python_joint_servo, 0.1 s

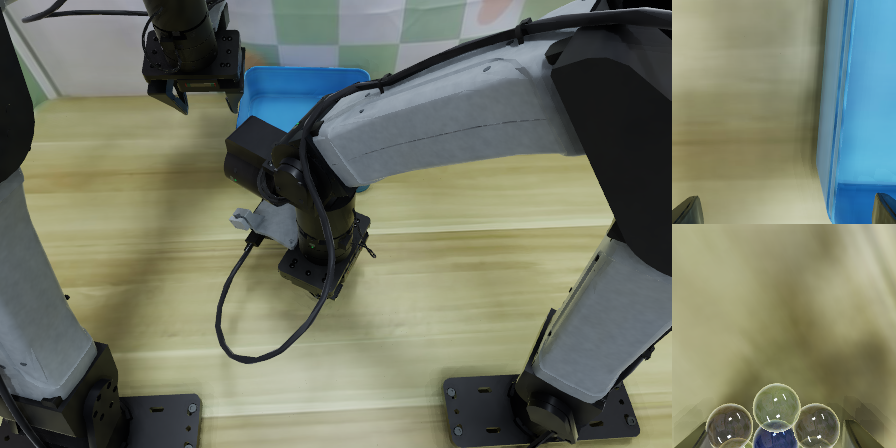R joints 53 99 54 -46 0 -7, 165 -10 17, 0 -1 -100, 87 -49 1, 43. L joints -16 107 88 -63 -2 -15, 369 130 116, 14 0 -99, -1 -100 0, 60. Camera -87 6 548, 53 -5 -85, -6 -100 2
right.servo_j([0.932, 1.725, 0.950, -0.808, 0.006, -0.125])
right.gripper.move(0.043)
left.servo_j([-0.276, 1.874, 1.544, -1.108, -0.041, -0.267])
left.gripper.move(0.060)

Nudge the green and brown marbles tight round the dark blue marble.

right.servo_j([0.932, 1.725, 0.950, -0.808, 0.005, -0.115])
right.gripper.move(0.037)
left.servo_j([-0.273, 1.855, 1.539, -1.101, -0.047, -0.273])
